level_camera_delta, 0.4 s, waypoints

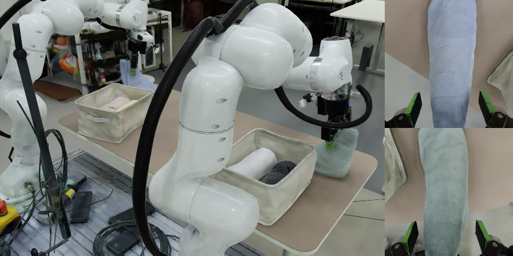R 465 605 1022, 17 98 -2, 71 -11 70, 87. L -290 611 1701, -13 98 -12, 10 -10 -99, 87. Camera 732, 0 47 88, 100 0 0

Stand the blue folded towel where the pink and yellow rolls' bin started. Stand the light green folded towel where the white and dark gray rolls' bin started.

R499499499500499500446 L500499500500500500445
